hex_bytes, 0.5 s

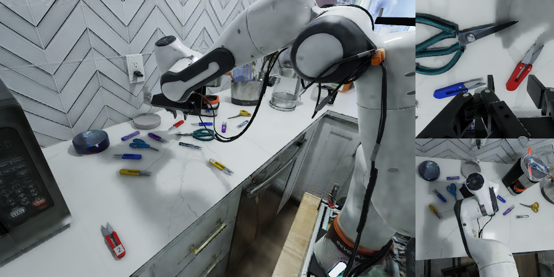R -100 400 803, 7 93 36, -98 -1 22, 44. Camera 478, 3 53 85, 100 -5 0

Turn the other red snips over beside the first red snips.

74790188289676992D7FC
